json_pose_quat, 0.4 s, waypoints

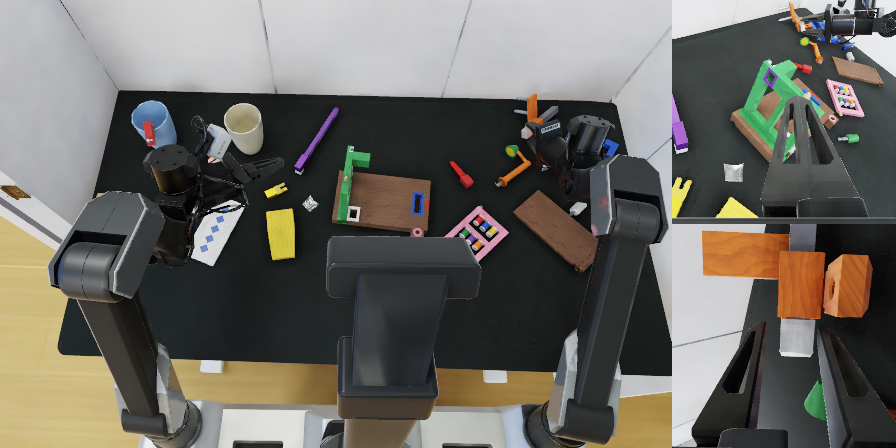R 587 -377 40, 82 22 -53, -48 -26 -84, 35. L 399 155 223, 50 -85 -16, -75 -52 40, 0. Camera -30 40 968, 39 1 -92, 1 -100 -1
{"right": {"position": [0.587, -0.377, 0.040], "rotation": [0.365, -0.725, 0.489, -0.320], "gripper": 0.035}, "left": {"position": [0.399, 0.155, 0.223], "rotation": [0.433, 0.725, -0.231, 0.484], "gripper": 0.000}}

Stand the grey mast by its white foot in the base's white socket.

{"right": {"position": [0.589, -0.375, 0.035], "rotation": [0.361, -0.727, 0.492, -0.316], "gripper": 0.036}}
